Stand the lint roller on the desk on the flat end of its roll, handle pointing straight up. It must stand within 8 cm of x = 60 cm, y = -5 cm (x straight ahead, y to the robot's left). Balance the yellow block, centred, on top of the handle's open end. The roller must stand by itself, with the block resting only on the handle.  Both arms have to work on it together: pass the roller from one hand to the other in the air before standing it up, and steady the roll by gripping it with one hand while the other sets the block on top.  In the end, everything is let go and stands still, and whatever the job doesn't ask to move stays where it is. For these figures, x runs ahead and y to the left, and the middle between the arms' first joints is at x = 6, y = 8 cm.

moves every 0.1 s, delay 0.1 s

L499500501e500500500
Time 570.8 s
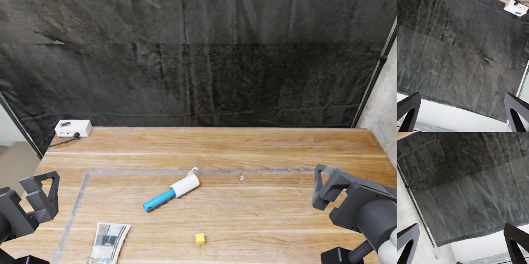C544 R560593318498535594406468510089e599642234 L433595314500537593407533487089e396645233

L497502504499499497500e500501500
L496504508498499494500e500503501
L493505514497499490500e500504502
L490506517497498487500e501506503
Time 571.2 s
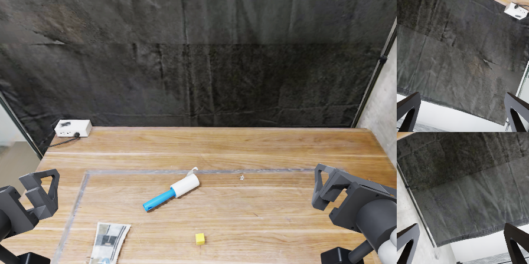C544 R560593318498535594406468510089e599642234 L432596316502539592408537486089e396646234

L487507520496497484500e501507503
L485509524496497482500e501508504
L485512527496497480500e502509504
L483514530495496478500e502511505
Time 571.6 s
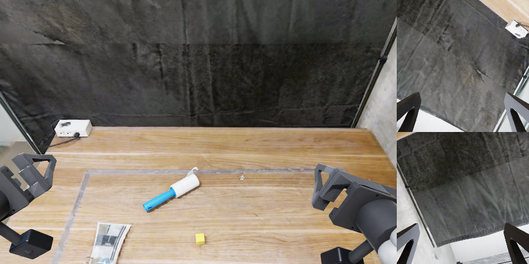C544 R560593318498535594406468510089e599642234 L428600324508543590419556481089e396648235

L482518532494495476500e503511506
L481521535494494475500e503513506
L482526536494493475500e504514506
L483531537494492475500e505515507
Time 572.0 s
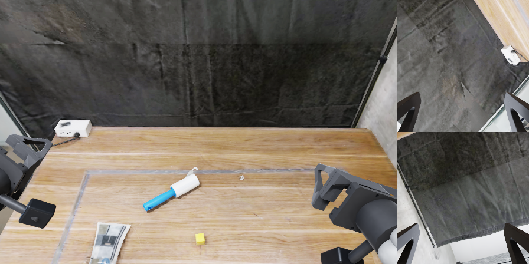C544 R560593318498535594406468510089e599642234 L421608338517546587443577471089e397652238

L485536537493492476500e506515507
L488542538492491476500e507516508
L491546537492490477500e508516508
L495550535492490478500e509517508
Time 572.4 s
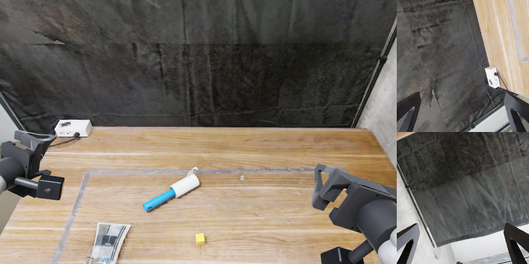C544 R560593318498535594406468510089e599642234 L416623353524548584476587457089e399657241

L500553533492490479500e510516508
L504556530491489480500e511516508
L510558526491489482500e511516508
L515558522491490484500e512515508
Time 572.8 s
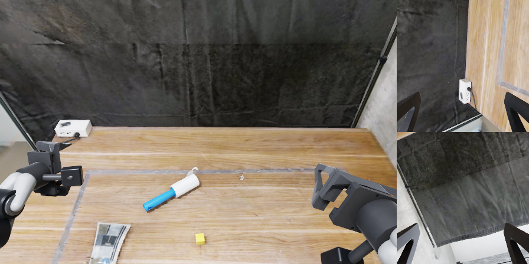C544 R560593318498535594406468510089e599642234 L418649367527552581512582444089e403664245

L520558518490490486500e513515508
L524556514490490488500e513514508
L529553509491491490500e514513507
L531550505492492491500e514512506
